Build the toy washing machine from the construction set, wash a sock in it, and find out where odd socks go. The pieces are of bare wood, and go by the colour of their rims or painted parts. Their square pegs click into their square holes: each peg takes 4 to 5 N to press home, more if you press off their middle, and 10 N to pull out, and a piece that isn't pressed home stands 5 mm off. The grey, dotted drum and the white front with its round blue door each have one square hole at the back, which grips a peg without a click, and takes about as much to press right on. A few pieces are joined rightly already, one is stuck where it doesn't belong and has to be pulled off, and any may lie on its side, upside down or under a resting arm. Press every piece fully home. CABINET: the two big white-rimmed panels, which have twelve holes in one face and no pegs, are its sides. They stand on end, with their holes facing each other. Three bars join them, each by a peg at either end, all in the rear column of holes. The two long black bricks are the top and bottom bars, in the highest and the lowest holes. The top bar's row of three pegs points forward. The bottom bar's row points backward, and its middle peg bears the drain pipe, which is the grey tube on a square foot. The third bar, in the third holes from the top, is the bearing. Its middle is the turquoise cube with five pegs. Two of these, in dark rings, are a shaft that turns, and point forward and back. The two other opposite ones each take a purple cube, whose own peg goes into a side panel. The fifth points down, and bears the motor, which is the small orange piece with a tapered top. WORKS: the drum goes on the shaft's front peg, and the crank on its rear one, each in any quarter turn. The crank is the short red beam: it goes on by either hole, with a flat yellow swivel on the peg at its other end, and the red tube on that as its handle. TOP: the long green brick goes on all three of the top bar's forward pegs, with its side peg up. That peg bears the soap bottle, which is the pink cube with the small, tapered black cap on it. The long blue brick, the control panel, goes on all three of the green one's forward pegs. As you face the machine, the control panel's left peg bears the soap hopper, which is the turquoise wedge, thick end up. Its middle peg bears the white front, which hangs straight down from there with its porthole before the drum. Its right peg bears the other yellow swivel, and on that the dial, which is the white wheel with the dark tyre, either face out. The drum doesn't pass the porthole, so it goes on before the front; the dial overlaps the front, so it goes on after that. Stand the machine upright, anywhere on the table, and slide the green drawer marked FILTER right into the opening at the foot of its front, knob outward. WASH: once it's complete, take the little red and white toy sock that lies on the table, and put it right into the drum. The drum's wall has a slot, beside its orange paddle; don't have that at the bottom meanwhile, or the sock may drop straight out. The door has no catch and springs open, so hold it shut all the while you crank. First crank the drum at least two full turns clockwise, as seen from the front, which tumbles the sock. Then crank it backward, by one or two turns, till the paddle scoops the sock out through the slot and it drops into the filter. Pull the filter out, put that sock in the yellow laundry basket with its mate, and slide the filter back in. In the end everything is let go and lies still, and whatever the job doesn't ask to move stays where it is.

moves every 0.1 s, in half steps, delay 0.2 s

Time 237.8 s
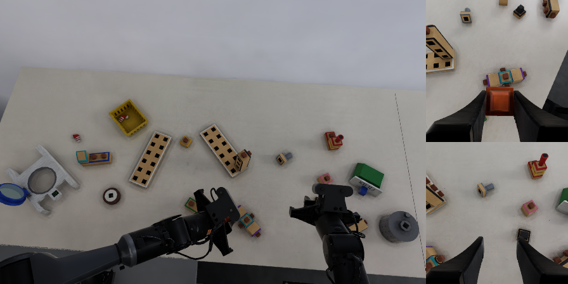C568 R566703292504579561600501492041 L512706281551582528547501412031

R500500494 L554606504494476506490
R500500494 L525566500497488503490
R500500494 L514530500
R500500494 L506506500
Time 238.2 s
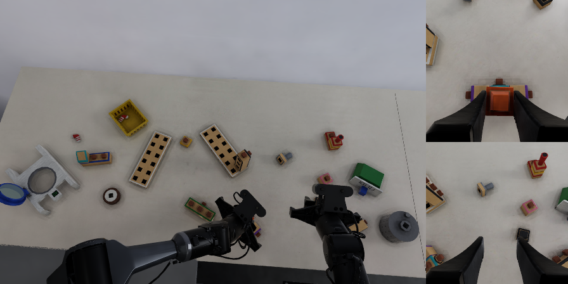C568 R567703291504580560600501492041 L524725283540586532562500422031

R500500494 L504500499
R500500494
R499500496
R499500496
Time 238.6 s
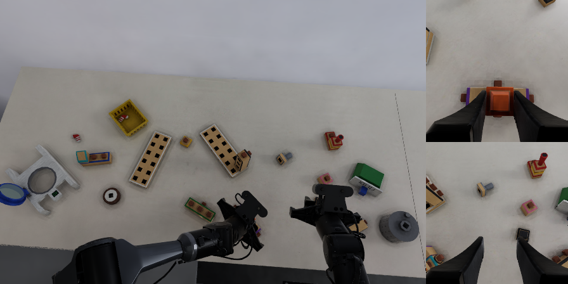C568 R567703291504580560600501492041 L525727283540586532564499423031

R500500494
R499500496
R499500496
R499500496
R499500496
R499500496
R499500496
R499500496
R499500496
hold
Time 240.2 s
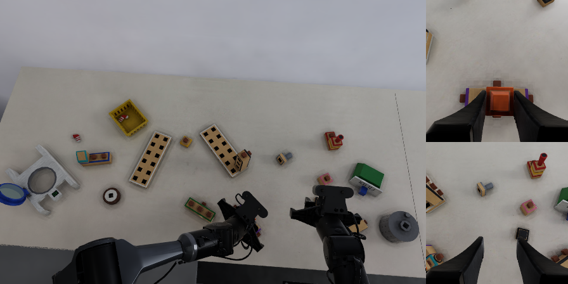C568 R567702291504579561600501492041 L525727283540586532563499422031

L496506499
L501506501
L501506501
L500508500
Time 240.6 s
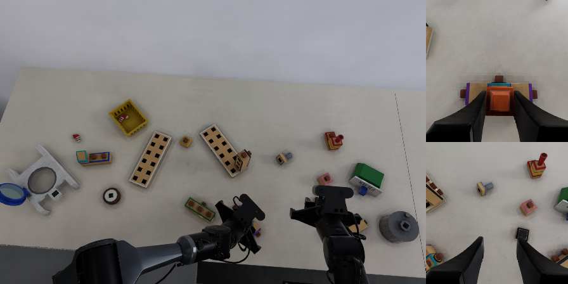C568 R567702291504579561600500492041 L524729282540586533563501423031

L499508501
L500506500
L500506503
L500508503
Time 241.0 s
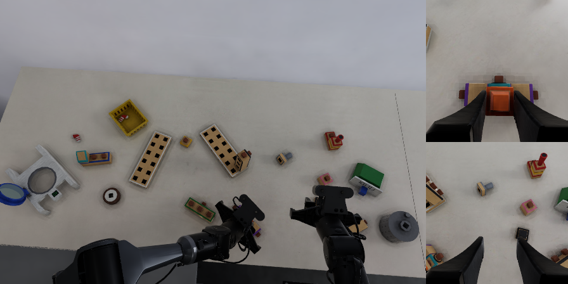C568 R567702291504579561600500492041 L524730282540585534563501423031

L501508504
L500508506
L500510508
L501510510
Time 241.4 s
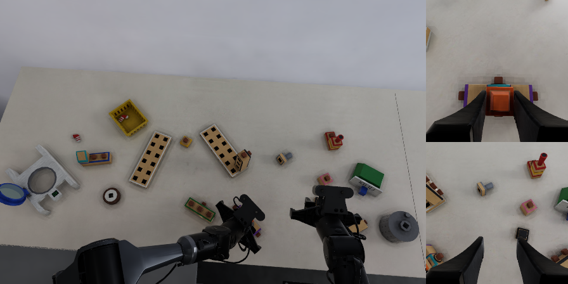C568 R567702291504579561600500492041 L524730282541585534563501422031

L503512509
L503514509
L500514506
L499514504
L494514503
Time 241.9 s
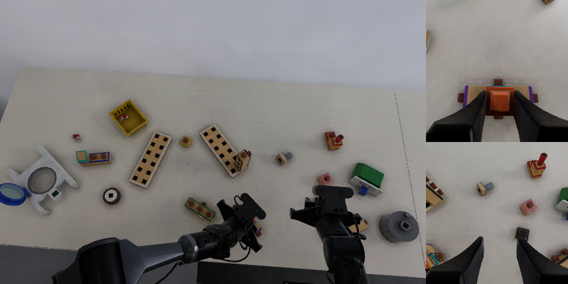C568 R567702291504579561600500492041 L525730283542584534563500422031

L493514504
L494514503
L494514503
L494514503
L493514504
L494514503
L493514501
L493514501
L493514501
L493514501
L491514503
L491514503
L493514501
L493514501
L493514501
L491514503
L493514501
L493514501
L494514500
L493514501
L493514501
L492514500
L492514500
L493498498
L492482497
L492472497
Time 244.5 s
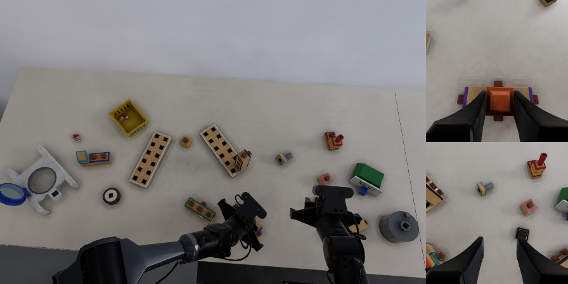C568 R567702291504579561600500492041 L526730284542584534563500422031

L493462498
L497462500
L503464500
L506474500
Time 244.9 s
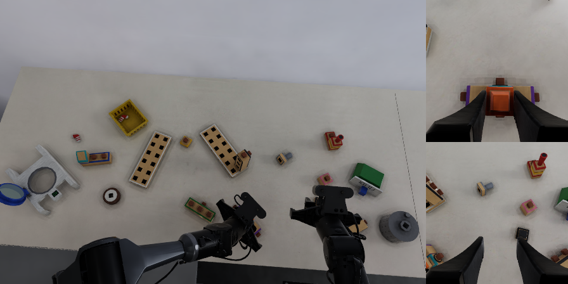C568 R567702291504579561600500492041 L524730283538586533564501423031

L504482501
L506486503
L507484502
L506484500
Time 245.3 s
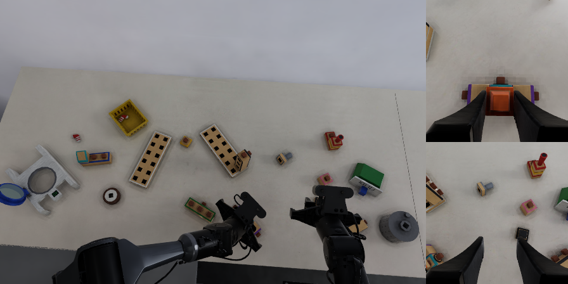C568 R567702291504579561600500492041 L524729283538587533564501423031

L506486500
L506486500
L506484500
L506484500
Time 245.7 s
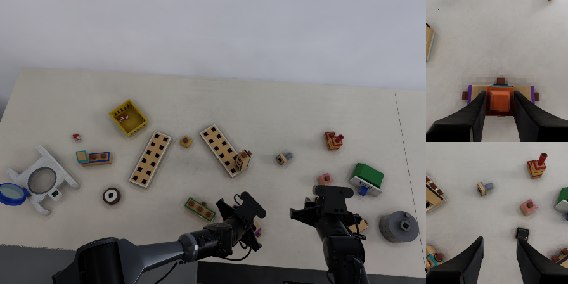C568 R567702291504579561600500492041 L524729283538586533564501423031

L506484500
L506486500
L506484500
L506486500
L504486499
L506486500
L506486500
L504486499
L504486499
L504486499
L504486499
L506486500
L506486500
L503488500
L503488500
L503490500
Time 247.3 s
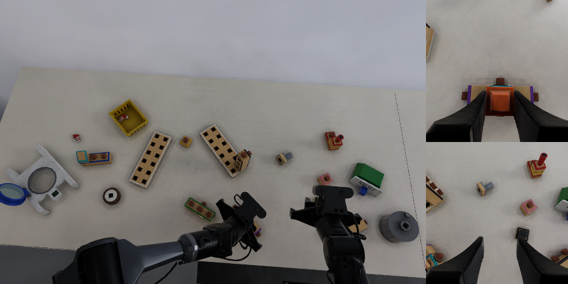C568 R567702291504579561600500492041 L524729283539586533564501423031

L503490500
L503492500
L503492500
L506496503499498499490
L508502503497498503490
L508500503
L503504503
L497508503
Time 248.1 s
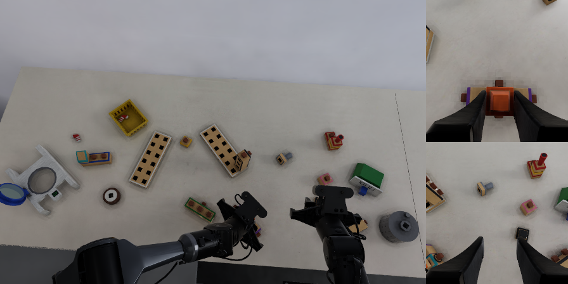C568 R567702291504579561600500492041 L525728283539586533564500423031

L497508503
L497508503
L499506504
L499504504
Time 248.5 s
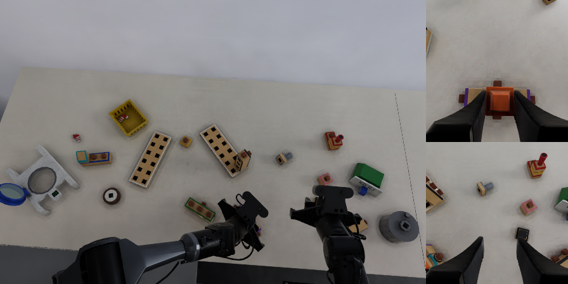C568 R567702291504579561600500492041 L526729283539586532564500423031

L499504504
L499502504
L499502504
L499502504
L499502504
L499502504
L497502503
L497502503
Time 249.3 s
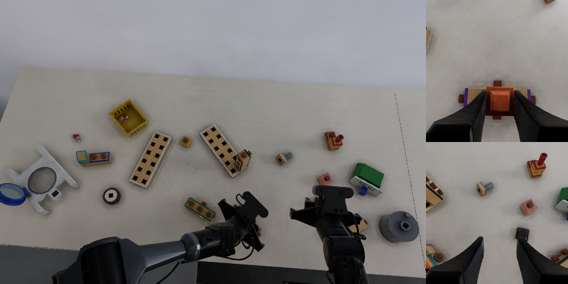C568 R567702291504579561600500492041 L526729283539586532564500423031

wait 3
L500502497501500499490
L500502492503502494490
L499506493
L500504492
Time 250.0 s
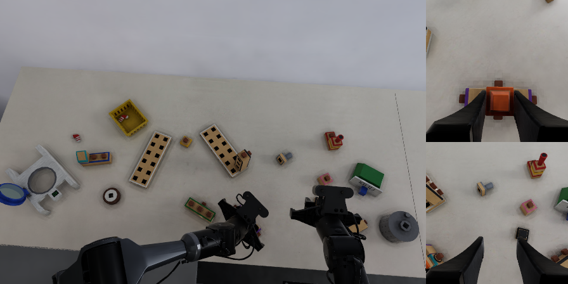C568 R567702291504579561600500492041 L525729283538586533564501423031

L504498493
L502500493
L502498493
L502498493
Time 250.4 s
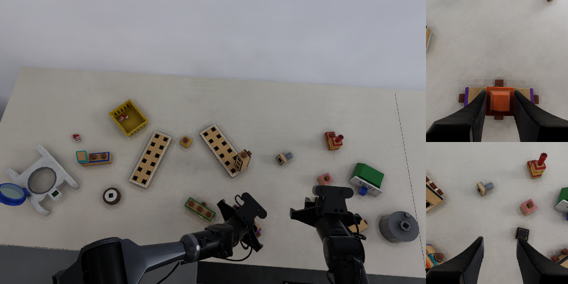C568 R567702291504579561600500492041 L525730283539586533564501423031

L502498493
L503498494
L501498496
L503498494
L503498494
L501498496
L503498494
L503498494
L501498496
L501498496
L502498493
L503498494
L501498496
L501498496
L503498494
L503496494
L503498494
L503498494
L503498494
L501498496
L502498493
L501498496
L501496496
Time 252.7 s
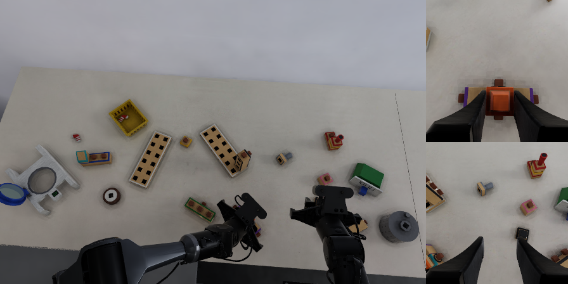C568 R567702291504579561600500492041 L525731283539586533564501423031

L500498494500500500490
L500498494
L500500494
L499502496
L499504496
L499504496
L500504494
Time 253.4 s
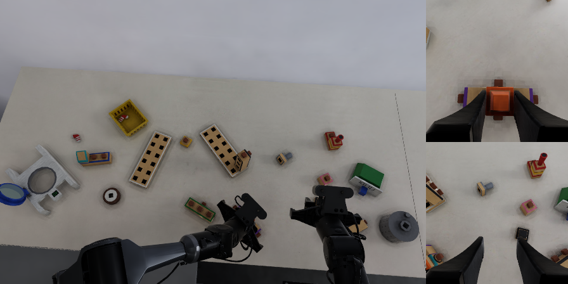C568 R567702291504579561600500492041 L525731283539586533564501423031

L500504494
L499504496
L499504496
L499504496
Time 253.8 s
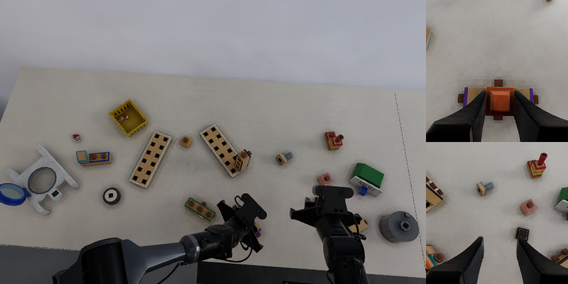C568 R567702291504579561600500492041 L525731283539586534564501423031

L499504496
L499504496
L500504494
L501502496
L501502496
L500502497
L500502497
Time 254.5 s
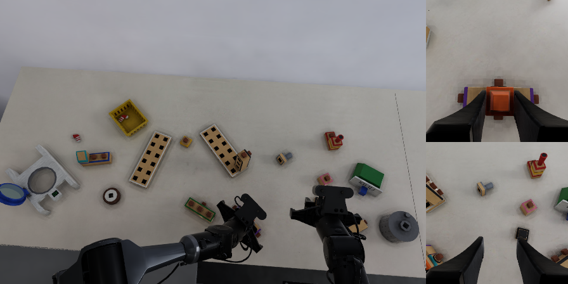C568 R567702291504579561600500492041 L525731283539586534564501423031

L500502497
L501502496
L500502497
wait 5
L494512497500500503490
L487524496499498504490
L485532496498498507490
L479538495497498511490
L472548494497498514490
L465556492496498515490
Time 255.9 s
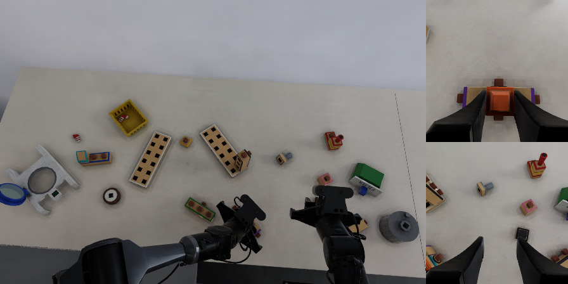C568 R567702291504579561600500492041 L525732282540585534564501423031

L461562491495496518490
L458564491494496520490
L455566491494496520490
L456564492495496521490
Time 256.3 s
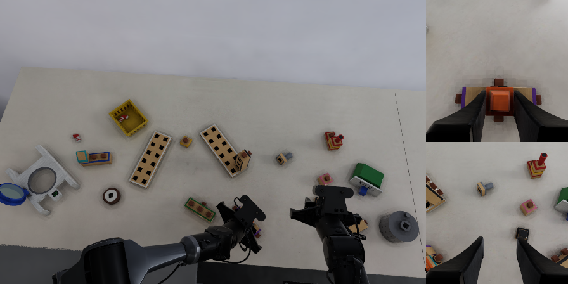C568 R567702291504579561600500492041 L525733282540585534564501423031

L453570492494496523490
L451574489494496523490
L448578489494496525490
L445584489494496525490
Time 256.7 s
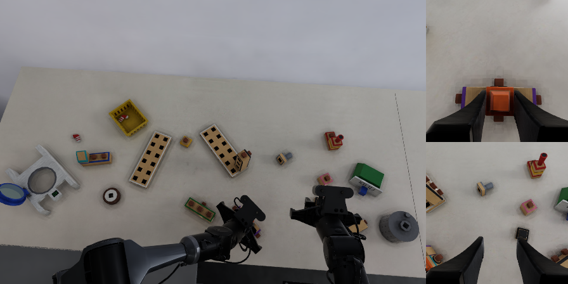C568 R567702291504579561600500492041 L525733282540585534564501423031

L446582491494496525490
L448580489493496524490
L449580491493496524490
L448580492494496525490
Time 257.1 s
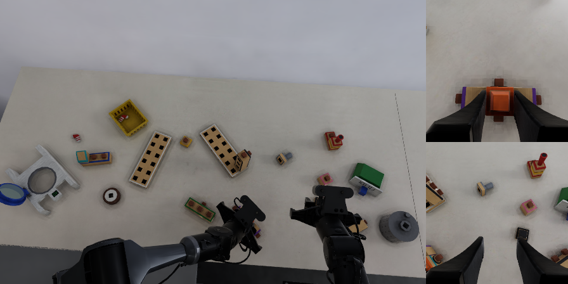C568 R567702291504579561600500492041 L525733282540585534564501423031

L448580492494496525490
L449580491494496525490
L449580491493496524490
L446580491493496524490
L446582491494496525490
L448580492494496525490
L470546495497498514490
L494514500499500504490
L500506500500500500490
L506498503500500497490
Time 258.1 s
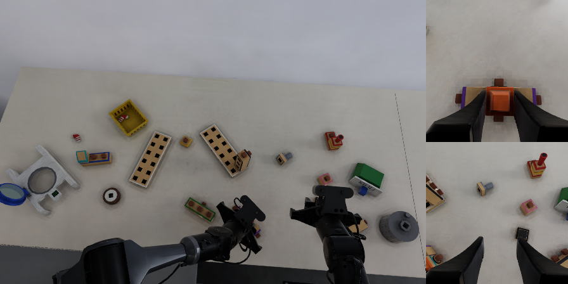C568 R567702291504579561600500492041 L525733282540585534564501423031

L504498501
hold
L501502501500500500520
L501502501500500500520
L501500501500500500516
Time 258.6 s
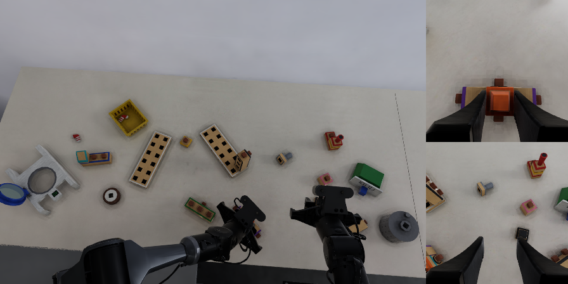C568 R567702291504579561600500492041 L525733282540585534564501423032

hold
hold
hold
hold
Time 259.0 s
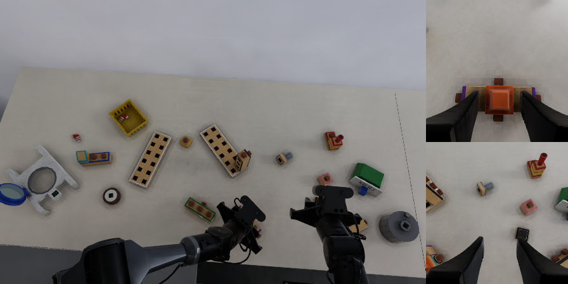C568 R567702291504579561600500492041 L525733282540585534564501423049

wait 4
R514514512487506501515 L492484494
R528526523472512502515 L480470486499498501500
R543550530455518505508 L473454481
R552572533442522509500 L468446478
R556592526435524513500 L476460484
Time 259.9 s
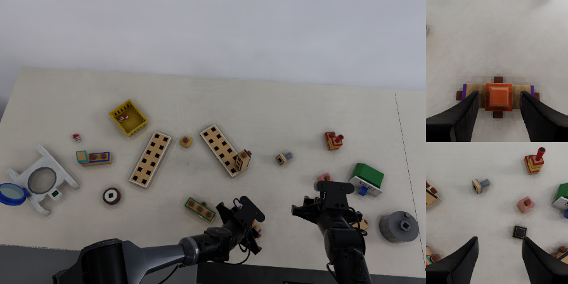C568 R569705293507584554599499489055 L524731281540585534564500423049

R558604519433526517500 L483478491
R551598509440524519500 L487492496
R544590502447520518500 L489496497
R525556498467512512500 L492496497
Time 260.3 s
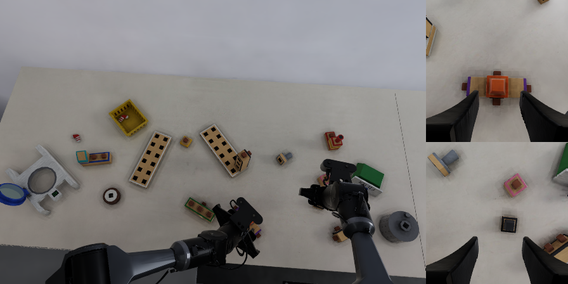C568 R578720297506598519597499476055 L522726279540585534564500424049

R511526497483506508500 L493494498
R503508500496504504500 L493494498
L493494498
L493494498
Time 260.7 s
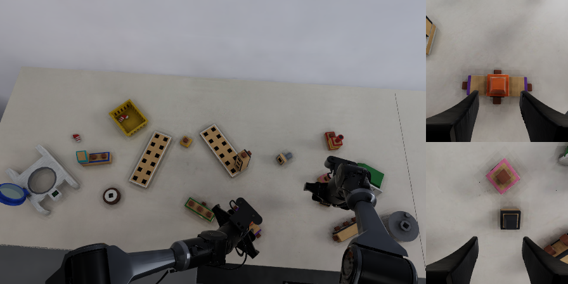C568 R583729297501600502595500470055 L522726279540585534564500424049

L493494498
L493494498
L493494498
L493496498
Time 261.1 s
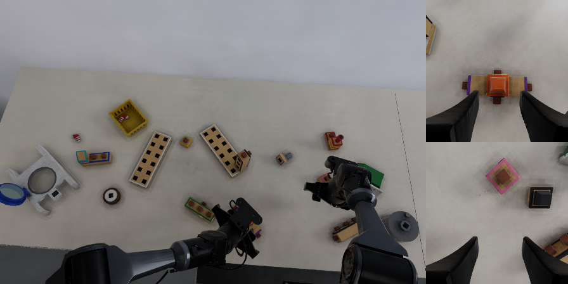C568 R583729297500600501595500470055 L522726279540585534564500424049

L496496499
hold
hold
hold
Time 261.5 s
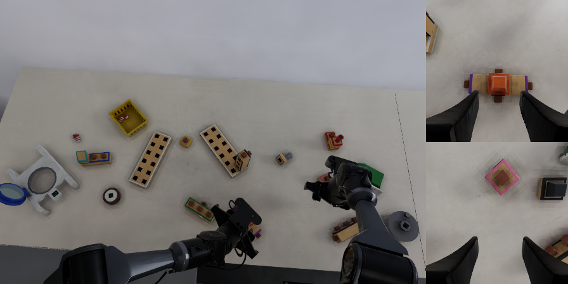C568 R583729297500600501595501469055 L521725279540585534564501423049

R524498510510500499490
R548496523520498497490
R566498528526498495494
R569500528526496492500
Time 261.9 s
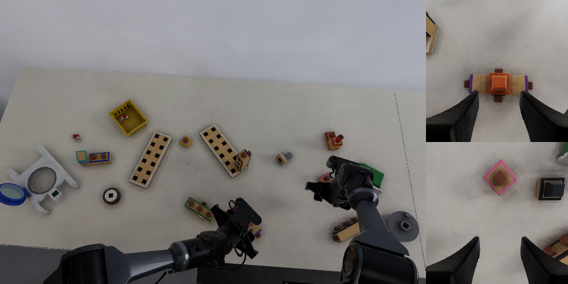C568 R585729297499600502595501469048 L521725279539585534564501423049

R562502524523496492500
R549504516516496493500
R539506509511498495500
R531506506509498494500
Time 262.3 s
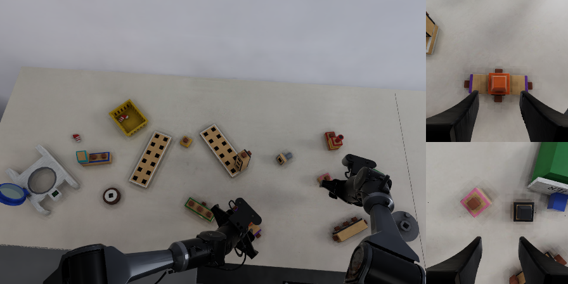C568 R595729302502599516595502470045 L521725279540585534564501423049

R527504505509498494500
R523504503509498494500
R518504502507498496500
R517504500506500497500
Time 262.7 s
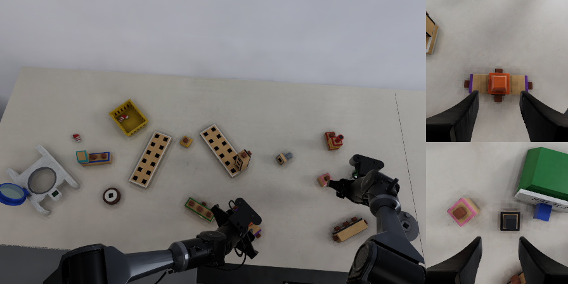C568 R601729303505598520595502470045 L521725279539585534564501423049

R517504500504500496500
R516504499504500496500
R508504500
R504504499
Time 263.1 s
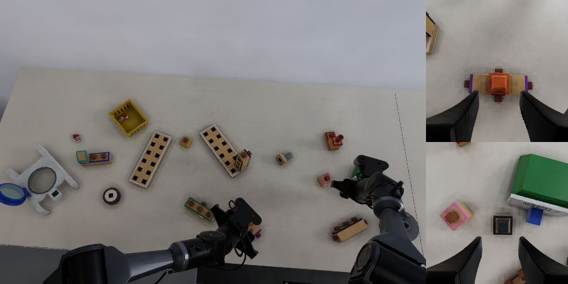C568 R604729303506597523595501470045 L521725279539585534564501423049

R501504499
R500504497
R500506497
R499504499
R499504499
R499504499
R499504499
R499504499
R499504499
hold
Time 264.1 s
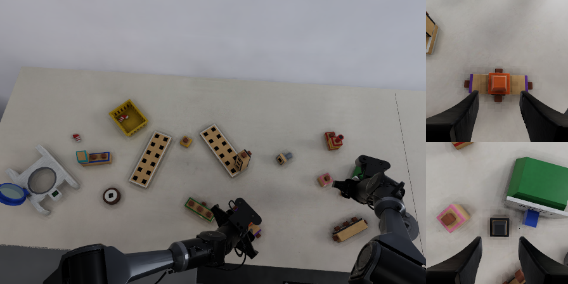C568 R605729304507597524596500470045 L521725279539585534564501423049

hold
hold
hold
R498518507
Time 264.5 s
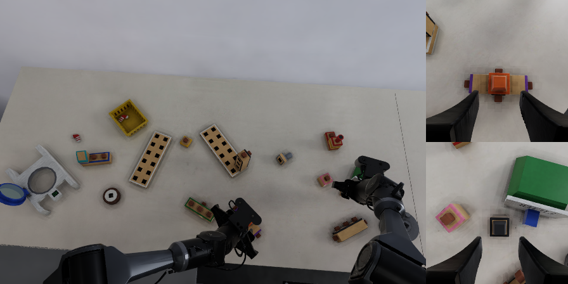C568 R605729303507597524596500470045 L521725279539585534564501423049

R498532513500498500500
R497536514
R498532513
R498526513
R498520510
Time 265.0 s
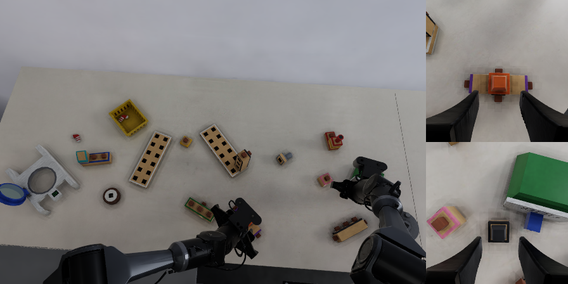C568 R605734304507597524595500470045 L521725279539585534564501423049

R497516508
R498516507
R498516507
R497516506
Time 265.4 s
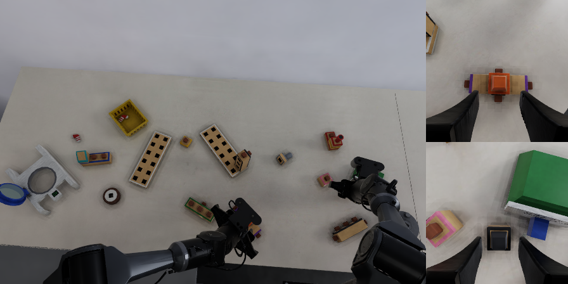C568 R606737306507597524595500470045 L521725279539585534564501423049

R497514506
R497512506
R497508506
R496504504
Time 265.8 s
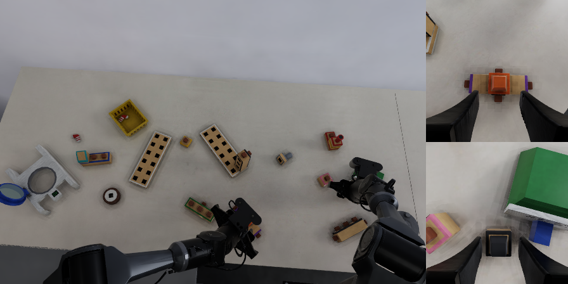C568 R606740306507597524595500470045 L521725279539585534564501423049

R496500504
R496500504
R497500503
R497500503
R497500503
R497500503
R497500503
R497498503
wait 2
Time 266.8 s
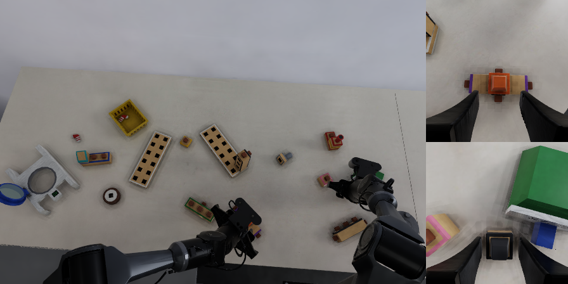C568 R606741306507597524596500471045 L521725279539585534564501423049

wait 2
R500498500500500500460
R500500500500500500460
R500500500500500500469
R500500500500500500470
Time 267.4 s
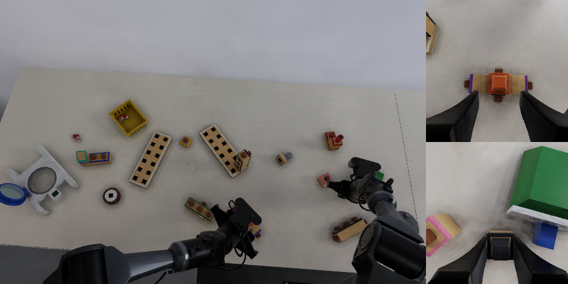C568 R605741307507597524596500471031 L521725279539585534564501423049

R500498500500500500470
R500500500500500500470
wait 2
R503464497
R504428493
R486406500500482500490
R469398511499462499490
R453424523497438497490
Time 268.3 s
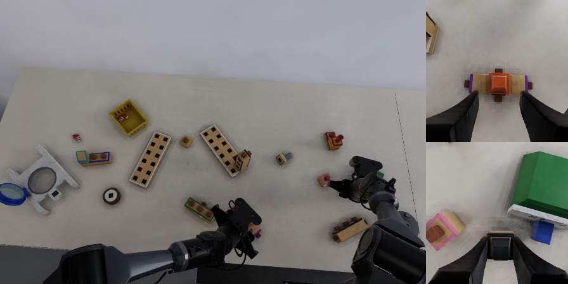C568 R605736306506597524596501472031 L521725279539585534564501423049

R440448533497424500490
R439466537500420500490
R440474539503424500490
R450498532503436500490
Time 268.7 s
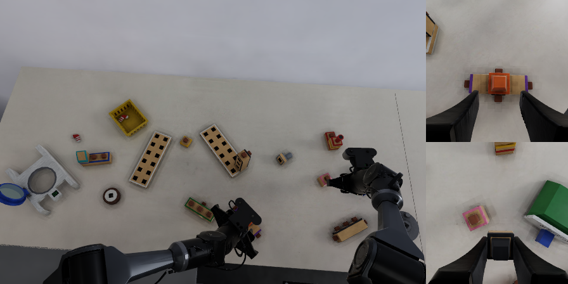C568 R598725310498597523600501504031 L521725279539585534564501423049

R459522526503448500490
R476524515500468500490
R489514508500484500490
R499502504
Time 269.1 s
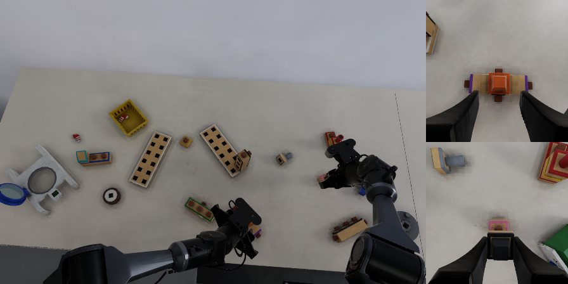C568 R590726315490597523592501538031 L521725279539585534564501423049

hold
hold
hold
hold
